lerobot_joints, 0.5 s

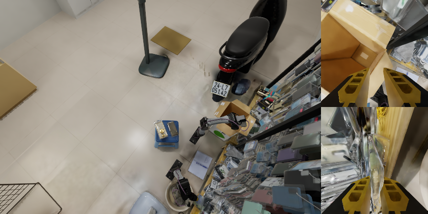R joints -36 116 14 78 -45 74, 324 -319 34, 94 20 -29, -29 -3 -96, 14. L joints 41 82 99 -78 5 8, 249 429 305, 41 25 -88, 52 -85 1, 28. Camera -58 -395 1801, -25 34 -91, 80 60 0
{"right_j1.pos": -35.8, "right_j2.pos": 115.9, "right_j3.pos": 13.6, "right_j4.pos": 77.6, "right_j5.pos": -45.2, "right_j6.pos": 73.7, "right_grip.pos": 15, "left_j1.pos": 41.1, "left_j2.pos": 82.5, "left_j3.pos": 98.9, "left_j4.pos": -77.8, "left_j5.pos": 4.9, "left_j6.pos": 8.1, "left_grip.pos": 29}

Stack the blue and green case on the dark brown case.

{"right_j1.pos": -44.5, "right_j2.pos": 92.7, "right_j3.pos": 6.8, "right_j4.pos": 49.7, "right_j5.pos": -51.8, "right_j6.pos": 65.6, "right_grip.pos": 0, "left_j1.pos": 41.1, "left_j2.pos": 82.5, "left_j3.pos": 98.9, "left_j4.pos": -77.8, "left_j5.pos": 4.9, "left_j6.pos": 8.1, "left_grip.pos": 30}
